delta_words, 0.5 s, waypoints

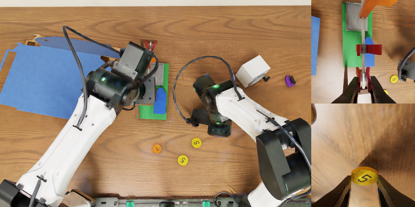R 223 854 199, 29 95 -13, 23 6 97, 33. L -32 675 265, 22 91 34, 98 -21 -5, 17. Camera 883, 0 95 32, 100 0 0

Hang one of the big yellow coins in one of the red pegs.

R left 39 up 52 away 22 tipaway 6 ccw 1 tipleft 20 close 6 L down 3 tipleft 1 close 6
